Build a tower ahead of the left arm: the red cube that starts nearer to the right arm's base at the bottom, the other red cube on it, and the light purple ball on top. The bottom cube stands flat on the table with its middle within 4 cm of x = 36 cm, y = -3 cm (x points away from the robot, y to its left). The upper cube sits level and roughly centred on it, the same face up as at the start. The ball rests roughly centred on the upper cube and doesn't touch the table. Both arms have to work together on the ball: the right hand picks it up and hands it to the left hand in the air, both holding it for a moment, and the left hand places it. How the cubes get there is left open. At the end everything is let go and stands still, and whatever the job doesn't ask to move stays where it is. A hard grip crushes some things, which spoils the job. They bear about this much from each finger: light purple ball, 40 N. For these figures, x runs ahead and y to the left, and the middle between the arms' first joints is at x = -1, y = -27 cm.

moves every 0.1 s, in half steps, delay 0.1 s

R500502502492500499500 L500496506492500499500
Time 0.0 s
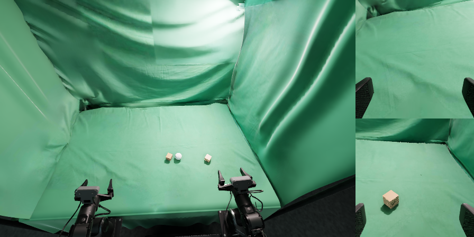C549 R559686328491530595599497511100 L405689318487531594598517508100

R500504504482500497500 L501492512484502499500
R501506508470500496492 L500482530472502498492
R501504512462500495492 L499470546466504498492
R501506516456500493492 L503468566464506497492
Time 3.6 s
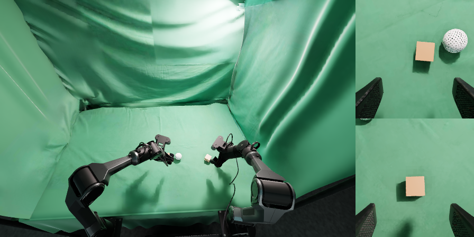C549 R548702355460587529558500581077 L478700354514591539594500466078

R495500510500494504500 L522502496
R495500508500496504500 L516502497
R496498504 L510500499
R498498504 L506498500
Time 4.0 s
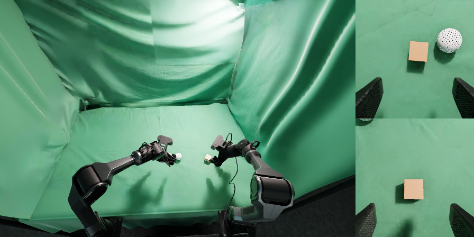C549 R547703356459587528557500582077 L481701354513591538594500466078

R498498502 L506498500
R498498502 L506498500
L506498500
L504498500
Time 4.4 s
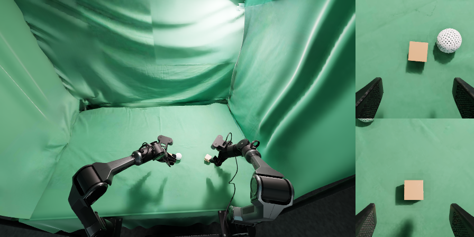C549 R547703356458587528556501583077 L481701354513591538594500467078

hold
hold
hold
hold
R494516506 L503518510496506502476
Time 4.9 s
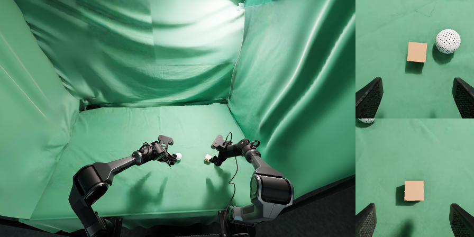C549 R547702356458586527556501583077 L481701354513591538594501467078

R487534511498498498500 L507536521492508503476
R481550515498500496488 L508552529490512503484
R481554517500500494488 L508554529488512501494
R483550513500500494495 L508548527490510499500
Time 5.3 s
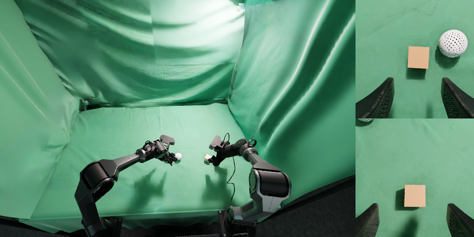C549 R545707358457587526555503583069 L482707357511593534593503462051

R490536505 L509528519494508498500
R492530501498502496492 L509520517
R490530499498502498492 L509518515
R490530499498500498495 L507518517
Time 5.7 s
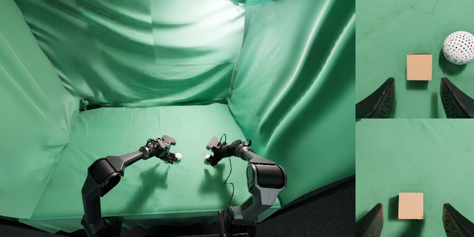C549 R543712360459587526555502583061 L482713360511595530591502458050

R492528499 L507518515
R494524500 L507516515
R494522498 L507514515498500496500
R494522498 L505512514
